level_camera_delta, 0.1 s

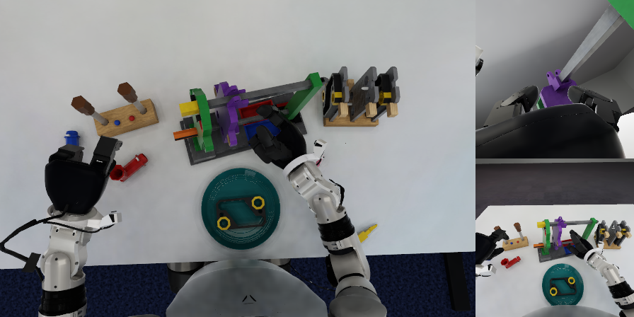R 48 533 183, -66 -66 35, 2 45 89, 40, tips -14 56 126, -15 105 123, -48 41 56. L -220 526 117, 15 70 70, 45 -68 58, 37, tips 10 54 125, 11 99 132, 47 35 55. Camera 692, 1 98 20, 100 -1 0

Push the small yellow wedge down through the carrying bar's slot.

R504487484502504501507t500501500i500499500 L473512496490494506507t500500500i500500500
